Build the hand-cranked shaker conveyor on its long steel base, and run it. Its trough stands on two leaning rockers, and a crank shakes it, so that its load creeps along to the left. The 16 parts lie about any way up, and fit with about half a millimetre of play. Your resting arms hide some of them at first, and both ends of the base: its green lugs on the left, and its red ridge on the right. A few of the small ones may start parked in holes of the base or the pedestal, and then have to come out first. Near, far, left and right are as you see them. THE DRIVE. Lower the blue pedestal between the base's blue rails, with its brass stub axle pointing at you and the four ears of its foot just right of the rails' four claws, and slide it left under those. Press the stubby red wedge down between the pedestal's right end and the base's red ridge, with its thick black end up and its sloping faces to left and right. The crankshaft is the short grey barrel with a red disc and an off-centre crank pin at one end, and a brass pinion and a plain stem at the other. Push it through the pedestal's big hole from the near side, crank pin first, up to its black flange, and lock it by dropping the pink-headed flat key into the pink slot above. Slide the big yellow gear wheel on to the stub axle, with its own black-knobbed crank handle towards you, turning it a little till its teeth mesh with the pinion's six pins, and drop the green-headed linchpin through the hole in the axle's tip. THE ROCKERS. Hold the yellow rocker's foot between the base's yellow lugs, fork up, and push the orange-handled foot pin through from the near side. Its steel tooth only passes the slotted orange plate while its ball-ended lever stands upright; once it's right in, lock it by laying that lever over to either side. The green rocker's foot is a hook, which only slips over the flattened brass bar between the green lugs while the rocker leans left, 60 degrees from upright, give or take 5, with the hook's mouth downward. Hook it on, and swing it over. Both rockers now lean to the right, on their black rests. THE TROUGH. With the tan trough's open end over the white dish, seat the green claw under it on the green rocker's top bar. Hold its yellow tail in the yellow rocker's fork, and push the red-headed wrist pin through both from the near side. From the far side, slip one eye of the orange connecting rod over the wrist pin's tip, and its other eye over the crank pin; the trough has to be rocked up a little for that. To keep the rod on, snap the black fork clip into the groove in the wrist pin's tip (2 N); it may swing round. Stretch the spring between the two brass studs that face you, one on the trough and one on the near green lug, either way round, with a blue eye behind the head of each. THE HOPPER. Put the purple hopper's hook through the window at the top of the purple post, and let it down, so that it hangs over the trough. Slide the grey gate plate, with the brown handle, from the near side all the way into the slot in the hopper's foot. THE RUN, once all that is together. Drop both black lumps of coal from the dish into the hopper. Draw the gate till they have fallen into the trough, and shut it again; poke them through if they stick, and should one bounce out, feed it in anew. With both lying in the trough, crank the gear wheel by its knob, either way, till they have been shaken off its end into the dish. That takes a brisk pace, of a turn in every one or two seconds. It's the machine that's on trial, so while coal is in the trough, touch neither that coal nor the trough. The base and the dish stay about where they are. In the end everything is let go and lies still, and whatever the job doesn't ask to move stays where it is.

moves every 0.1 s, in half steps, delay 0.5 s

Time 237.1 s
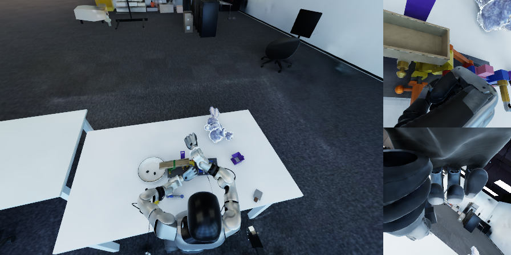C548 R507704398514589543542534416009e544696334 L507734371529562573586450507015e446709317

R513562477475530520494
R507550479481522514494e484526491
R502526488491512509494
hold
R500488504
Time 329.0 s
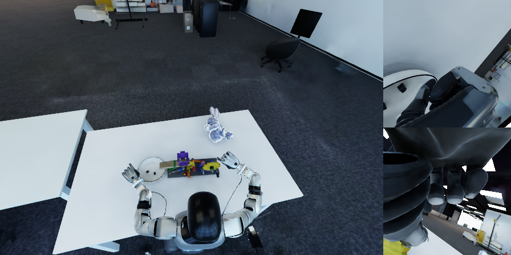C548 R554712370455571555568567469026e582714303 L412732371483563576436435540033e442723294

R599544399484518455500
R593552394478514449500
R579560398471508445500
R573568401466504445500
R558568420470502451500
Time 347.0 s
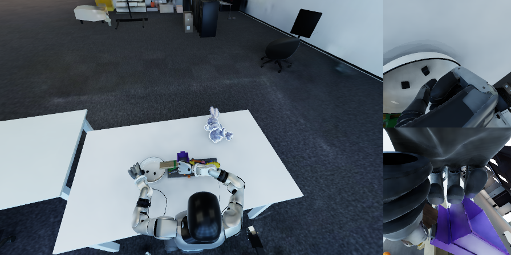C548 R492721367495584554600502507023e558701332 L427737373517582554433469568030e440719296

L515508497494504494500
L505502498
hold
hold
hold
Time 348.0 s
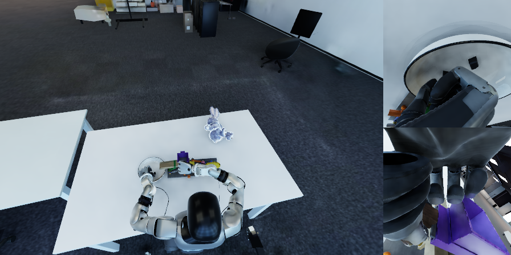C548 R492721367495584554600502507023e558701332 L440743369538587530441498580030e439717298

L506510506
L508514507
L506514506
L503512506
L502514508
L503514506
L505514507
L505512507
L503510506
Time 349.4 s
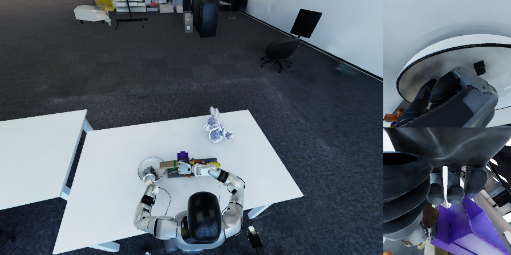C548 R492721367495584554600502507023e558701332 L443748371539587531440499580030e441719300

hold
hold
hold
hold
L500502500498500499490
L500502500498500499490
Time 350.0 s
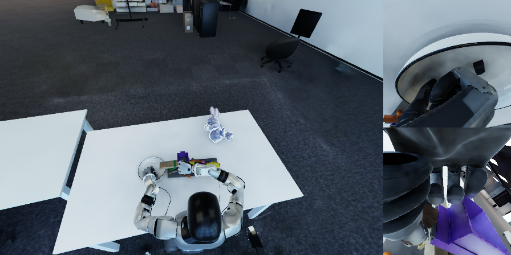C548 R492721367495584554600502507023e558701332 L443748371538587531441497580030e442719300

L498504499499498497495
L498504499
L498504499501498498483
L499504497500500500483
L499502497500500500489
L499502497498500499489
L499502497498500499489
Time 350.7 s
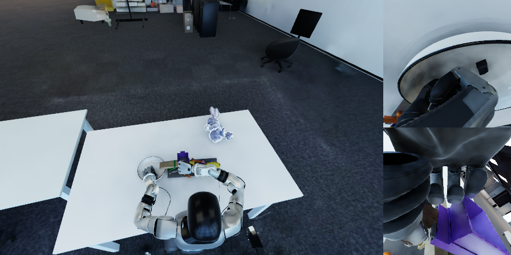C548 R492721367495584554600502507023e558701332 L443748372538587531441498580017e442720300

L499490497
L499476497
L501454498
L503434504
L503446506
L503468506
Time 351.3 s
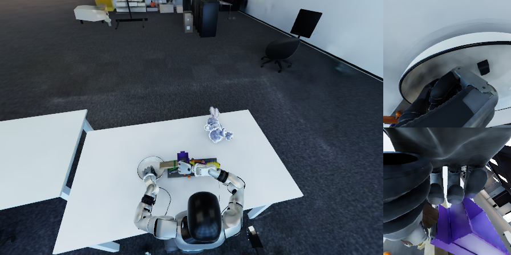C548 R492721367495584554600502507023e558701332 L443748372538587530441498581015e441719300

L503484506
L501486507
L500490504
L500492504
L501494503
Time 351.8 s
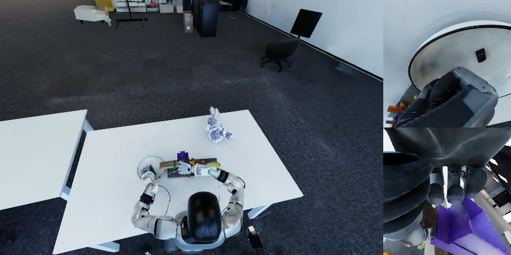C548 R492721367495584554600502507023e558701332 L443742370539588528440500580015e440716301

hold
hold
hold
hold
R501500487 L504470500502506496490
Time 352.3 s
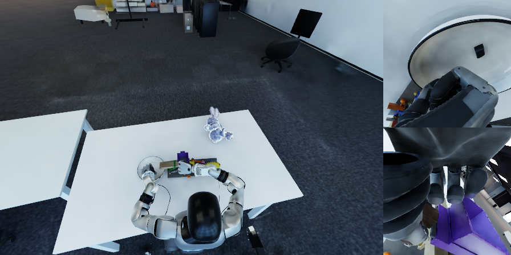C548 R492721367495584554600502507023e559701331 L443740371539587530441499580015e439716301

R502500471 L509438500503512495490
R503498458 L526400498507524492490
R502494451 L543380496508534490490
R520486463501506503500 L565374495505546491490
R538476477501510503500 L581376494502556492490
R557466495499516502500 L599398502501568494490
R564462501498516504500 L610418512500574496490
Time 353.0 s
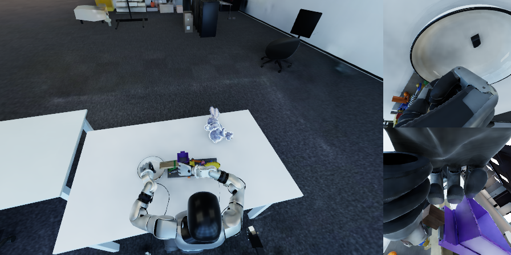C548 R492722363496584554600501507023e561702331 L444730371542586529445498584014e438711303

R558466502498514504500 L621450525498578499490
R547472501499510502500 L629474530497580501490
R524484497 L620502527495570504490
R510494499 L605516521497558505490
L577526513498542508490
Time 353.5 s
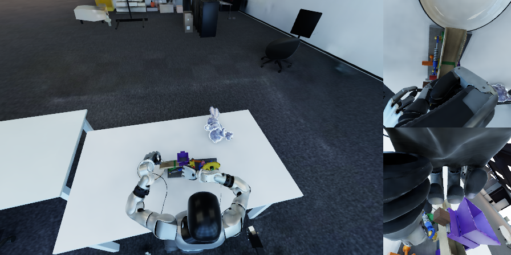C548 R502717359500584555600501498023e567702327 L463703373555582513486493599014e438701310

L561528506499534506490
L532534504500520504490
L517540502500510500490
L506536501
L507532499
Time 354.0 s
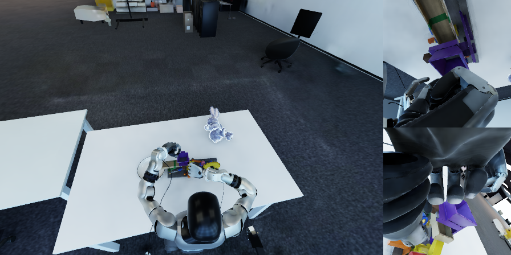C548 R507714359501584555600502494023e572699325 L488700378553584486535493593014e448697323

L510516499
L510506499
L507500499
L507500499
L507500499
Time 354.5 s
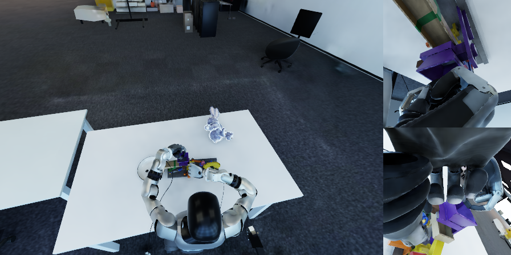C548 R507714359501584555600502494023e572699325 L491708379551584482542494591014e451700324

L507500499
L504498500
hold
hold
hold
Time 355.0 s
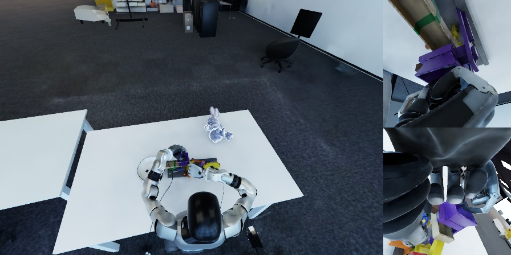C548 R507714359501584554600502494023e572699325 L491709379551584482542493590014e451700324

L501500498500500500514
L500500500499500502510
L500500500500500500507
hold
hold
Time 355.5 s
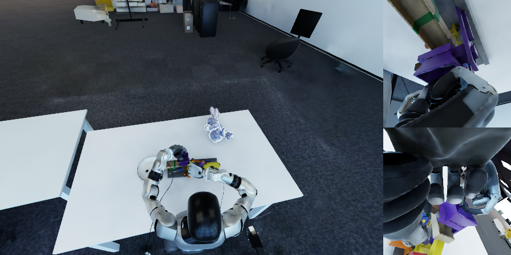C548 R507714359501584554600502494023e572699325 L492709379551584482543493590014e451700324

hold
hold
hold
hold
hold
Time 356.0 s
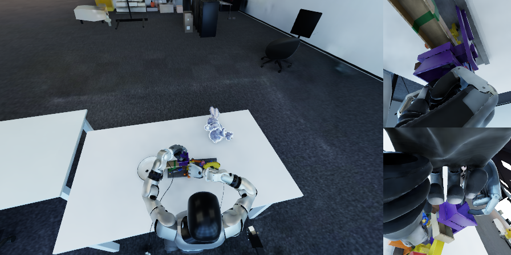C548 R507714359501584554600502494023e572699325 L492709379551584482543494590018e451700325

hold
L500484500
L500470500
L501456498
L499448497
L482458508493484501500
L465472517488468500500
L434500525480444503500
L411520529476428507500
L392544522475418512500
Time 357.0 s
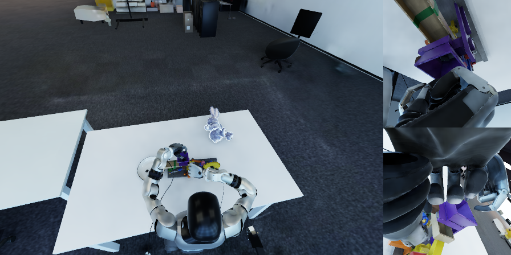C548 R507714359501584554600502494023e572699325 L492702379551585483542493590018e451697325

L382562515476414514500
L373576503480414519500
L369582497484416521500
L370586488489422524500
L373588482493426526500
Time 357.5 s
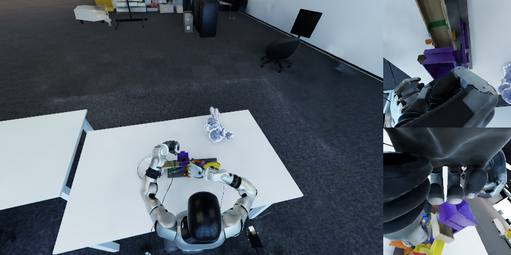C548 R507714359501584554600502494023e572699325 L475704384553584494498509600018e449695324

L379588475498432529500
L384586470501436530500
L405576470501448528500
L423564474502458526500
L441550479500470521500
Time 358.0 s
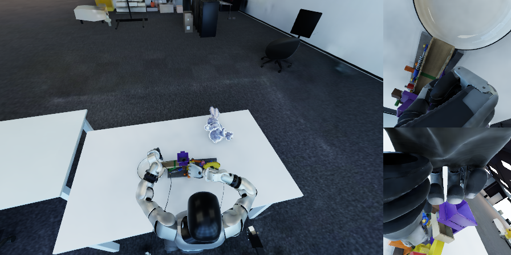C548 R507714359501584554600502494023e572699325 L448724381539592511441515580018e445701319

L453544481500476516500
L470522488500486512500
L483508493501494507500
L490498497501498507500
L492498498
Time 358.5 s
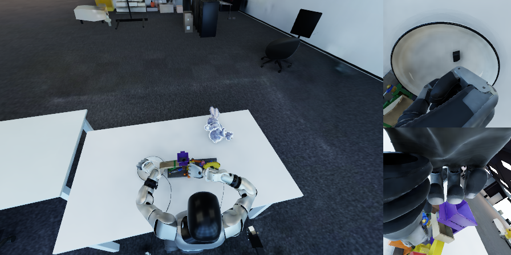C548 R507714359501584554600502494023e572699325 L433739376520596520418505557018e445708316

L494498499
L496498500
hold
hold
hold
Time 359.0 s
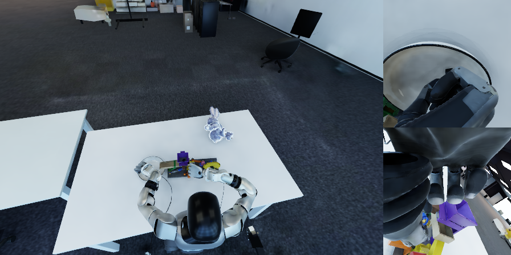C548 R507714359501584554600502494024e572699325 L429742374515596522415502552018e446710316

hold
L501506503
L501512503
L502516505
L503516506
